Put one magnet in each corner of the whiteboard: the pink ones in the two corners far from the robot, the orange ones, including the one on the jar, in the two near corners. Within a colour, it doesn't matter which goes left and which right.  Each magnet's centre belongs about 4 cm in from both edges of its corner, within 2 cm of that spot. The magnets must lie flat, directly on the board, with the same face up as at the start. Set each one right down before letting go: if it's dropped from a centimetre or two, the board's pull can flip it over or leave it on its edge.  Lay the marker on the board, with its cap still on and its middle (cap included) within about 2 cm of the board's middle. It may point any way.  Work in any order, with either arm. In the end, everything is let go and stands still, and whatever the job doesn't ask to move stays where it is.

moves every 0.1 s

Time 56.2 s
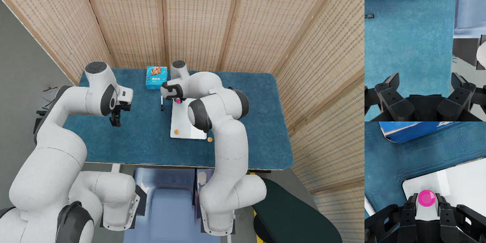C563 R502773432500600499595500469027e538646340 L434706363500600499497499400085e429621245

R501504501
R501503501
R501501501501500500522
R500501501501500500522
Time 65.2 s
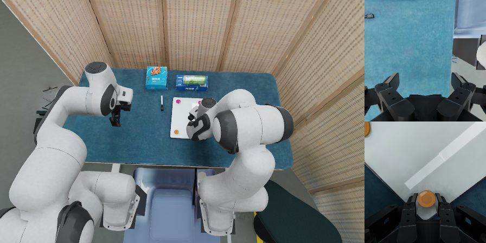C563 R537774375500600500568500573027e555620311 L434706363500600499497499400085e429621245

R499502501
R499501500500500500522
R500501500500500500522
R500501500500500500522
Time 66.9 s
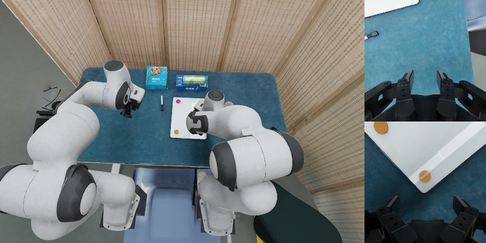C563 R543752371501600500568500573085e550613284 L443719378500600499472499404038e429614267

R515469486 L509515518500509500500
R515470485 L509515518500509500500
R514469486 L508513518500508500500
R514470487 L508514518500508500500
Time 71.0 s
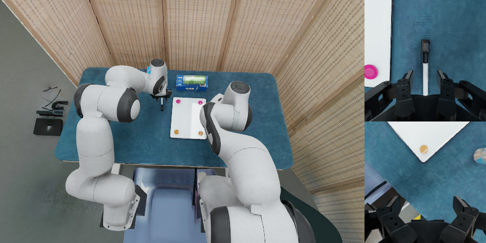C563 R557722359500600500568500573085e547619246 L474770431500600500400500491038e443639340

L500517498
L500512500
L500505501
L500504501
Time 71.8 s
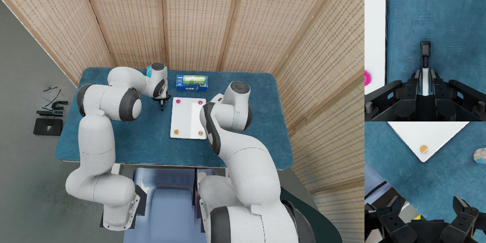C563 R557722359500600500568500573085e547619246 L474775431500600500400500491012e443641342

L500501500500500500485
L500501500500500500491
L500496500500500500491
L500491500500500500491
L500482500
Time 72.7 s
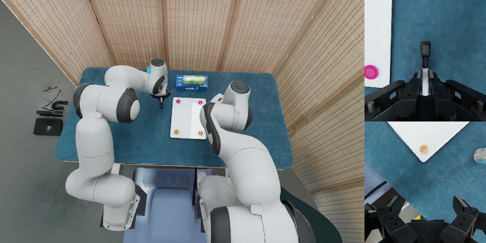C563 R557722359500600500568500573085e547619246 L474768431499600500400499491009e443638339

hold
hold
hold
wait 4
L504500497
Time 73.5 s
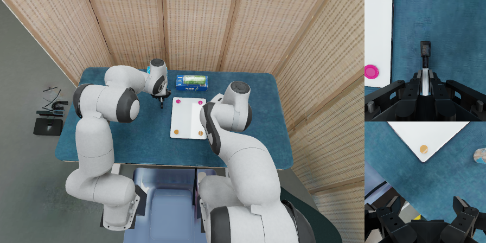C563 R557722359500600500568500573085e547619246 L474768431500600500400500491009e443638339

L507500496
L519498490
L528498486
L534498482
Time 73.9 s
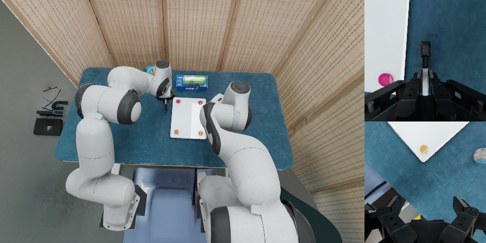C563 R557722359500600500568500573085e547619246 L483768425500600500400500491009e445636337

L531498484
L528498486
L529498485
L531498484
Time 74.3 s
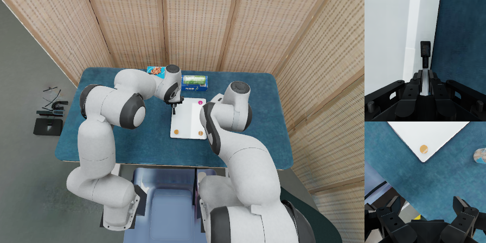C563 R557722359500600500568500573085e547619246 L494767419500600500400500491009e449635335

L530498484
L529498485
L529498485
L527500487
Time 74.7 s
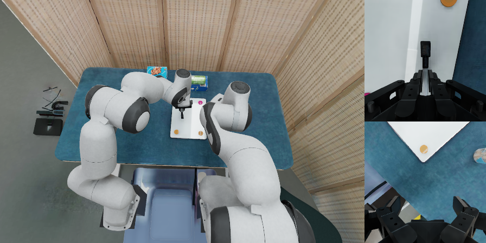C563 R557722359500600500568500573085e547619246 L509766411500600500400500491009e454635332

L523501489
L518504492
L516506493
L512508495
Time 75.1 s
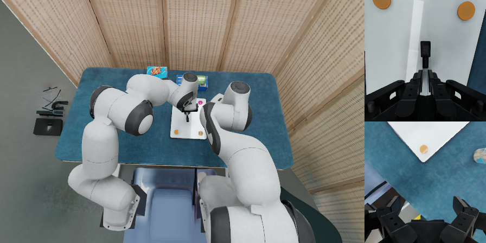C563 R557722359500600500568500573085e547619246 L516767406500600500400500491009e457635332

L510509497
L506509500
L505509500
L503508501
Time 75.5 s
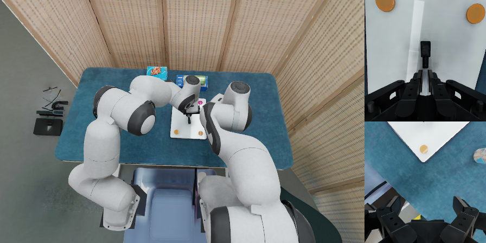C563 R557722359500600500568500573085e547619246 L519770405500600499400500491009e458637333

L503507501
L502508502
L501508502
L500508502
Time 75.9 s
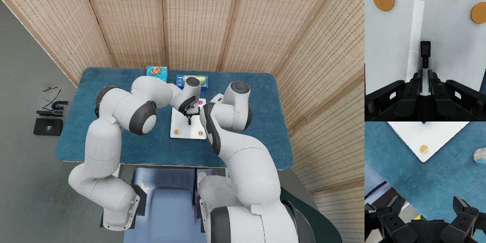C563 R557722359500600500568500573085e547619246 L519773405500600499400500491009e459638334

L501506502
L501504502
L501503502
L500502502501500500529
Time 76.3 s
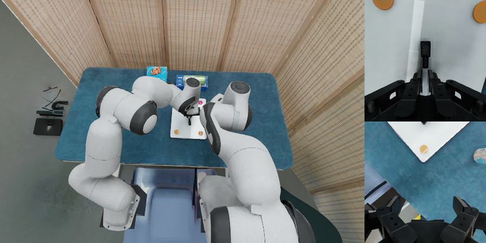C563 R557722359500600500568500573085e547619246 L519774405500600500400500491010e460639334

L500502502501500500529
L500502502500500500527
L500501501500500501518
L500501501500500500509
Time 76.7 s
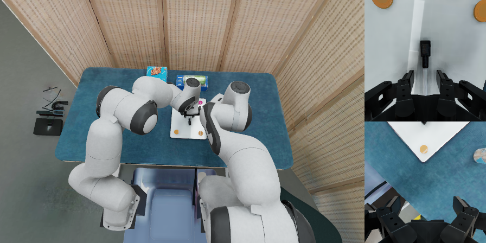C563 R557722359500600500568500573085e547619246 L519774405500600500400500491038e460639334

hold
hold
hold
hold
L497485499
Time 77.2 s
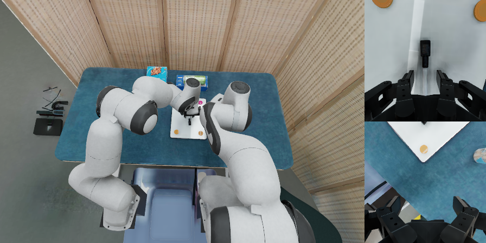C563 R557722359500600500568500573085e547619246 L519774405500600500400500491038e460639334

L494471497
L483457490500500501540
L474456483500500501540
L466462479499500500540
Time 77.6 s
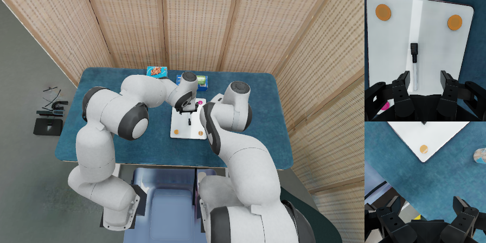C563 R557722359500600500568500573085e547619246 L512758402499600501400499491055e453628324

L463465479499500499534
L466468480500500500525
L470471480500500500516
L479479484499500500506
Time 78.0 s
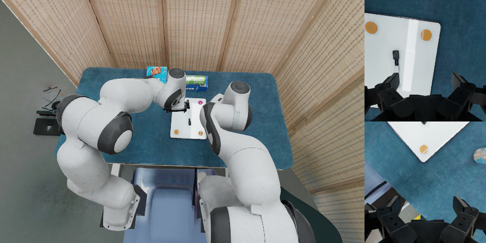C563 R557722359500600500568500573085e547619246 L498745395499600500400499490085e445619311

L483485490
L492493496
L498498497
hold
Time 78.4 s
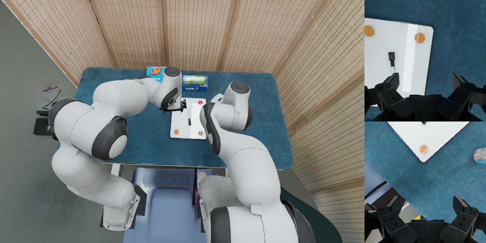C563 R557722359500600500568500573085e547619246 L495742393500600500400500490085e443617306

hold
hold
hold
hold
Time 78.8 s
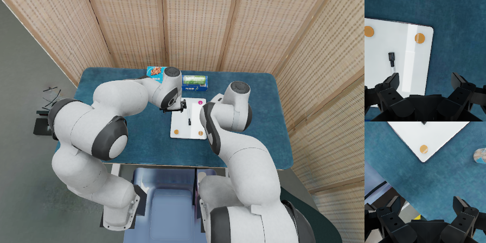C563 R557722359500600500568500573085e547619246 L495742393500600500400500490085e443617306

hold
hold
hold
hold
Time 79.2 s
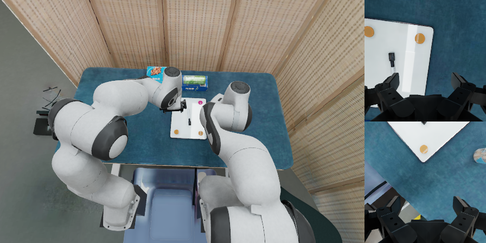C563 R557722359500600500568500573085e547619246 L495742393500600500400500490085e443617306

hold
hold
hold
hold
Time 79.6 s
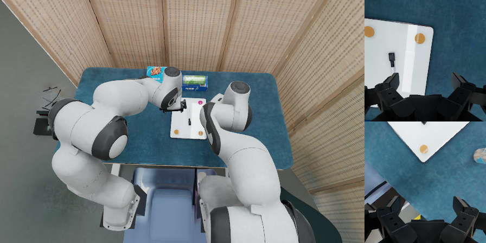C563 R557722359500600500568500573085e547619246 L495742393500600500400500490085e443617306

done
